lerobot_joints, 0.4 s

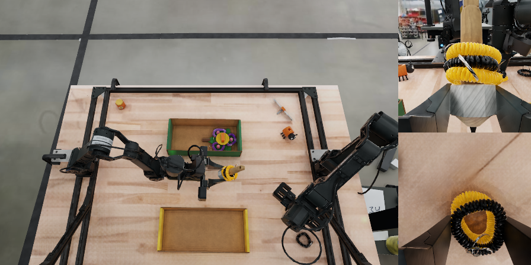R joints 47 85 37 -41 -2 0, -154 -326 21, -4 0 -100, 69 72 -2, 43. L joints -6 127 50 74 -5 0, -46 -69 120, -3 -100 -4, -100 3 0, 36. Camera -301 6 1047, 41 1 -91, 0 -100 -1
{"right_j1.pos": 47.1, "right_j2.pos": 84.5, "right_j3.pos": 36.6, "right_j4.pos": -41.2, "right_j5.pos": -2.1, "right_j6.pos": 0.4, "right_grip.pos": 54, "left_j1.pos": -5.7, "left_j2.pos": 127.2, "left_j3.pos": 50.5, "left_j4.pos": 74.1, "left_j5.pos": -4.8, "left_j6.pos": -0.3, "left_grip.pos": 44}

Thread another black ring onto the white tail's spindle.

{"right_j1.pos": 46.9, "right_j2.pos": 81.0, "right_j3.pos": 40.5, "right_j4.pos": -48.9, "right_j5.pos": -2.1, "right_j6.pos": 0.0, "right_grip.pos": 0, "left_j1.pos": -5.7, "left_j2.pos": 127.2, "left_j3.pos": 50.5, "left_j4.pos": 74.1, "left_j5.pos": -4.8, "left_j6.pos": -0.3, "left_grip.pos": 0}
